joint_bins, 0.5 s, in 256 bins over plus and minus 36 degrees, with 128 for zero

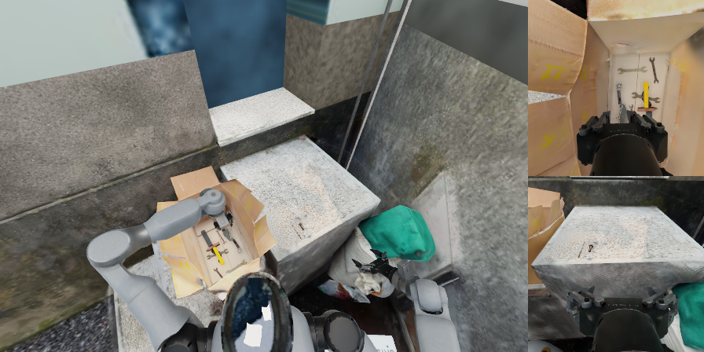R joints -144 49 111 122 54 -31 -48, 296 -464 345, 75 29 -59, 37 -93 1, 102. L joints 122 48 -86 -103 -16 -7 70, 481 149 335, 15 -8 -99, -46 88 -14, 33. Camera -75 -17 1319, 67 -3 -74, -7 -100 -2

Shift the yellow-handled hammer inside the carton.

128 128 128 128 128 128 128 255 164 120 158 134 175 131 95 85
